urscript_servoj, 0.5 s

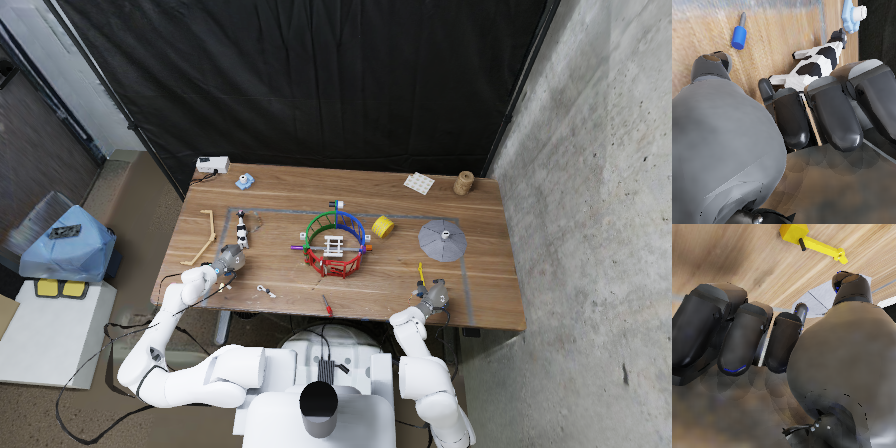R joints -83 -25 -9 -141 12 -73 -57, 404 -343 90, 48 6 -88, -12 99 0, 38, tips -75 -139 230, -71 -186 231, -31 -138 134, -12 -143 127, 7 -146 125. L joints 78 66 -2 -100 102 -22 14, 489 442 43, 54 54 -64, 71 -70 0, 35, tips -54 148 220, -53 193 221, -18 147 127, 0 153 117, 17 159 112. Camera -125 -11 1378, 51 2 -86, 5 -100 1
servoj([-1.4540, -0.4425, -0.1508, -2.4665, 0.2051, -1.2793, -0.9927]) # right
rq_move(155) # right
set_thumb([-0.075, -0.139, 0.230]) # right
set_index([-0.071, -0.186, 0.231]) # right
set_middle([-0.031, -0.138, 0.134]) # right
set_ring([-0.012, -0.143, 0.127]) # right
set_little([0.007, -0.146, 0.125]) # right
servoj([1.3553, 1.1531, -0.0414, -1.7524, 1.7727, -0.3906, 0.2451]) # left
rq_move(161) # left
set_thumb([-0.054, 0.148, 0.220]) # left
set_index([-0.053, 0.193, 0.221]) # left
set_middle([-0.018, 0.147, 0.127]) # left
set_ring([0.000, 0.153, 0.117]) # left
set_little([0.017, 0.159, 0.112]) # left

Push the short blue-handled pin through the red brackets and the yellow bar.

servoj([-1.4653, -0.3863, -0.1689, -2.4129, 0.0544, -1.2320, -0.8994]) # right
rq_move(147) # right
rq_move(155) # left
set_thumb([-0.054, 0.149, 0.220]) # left
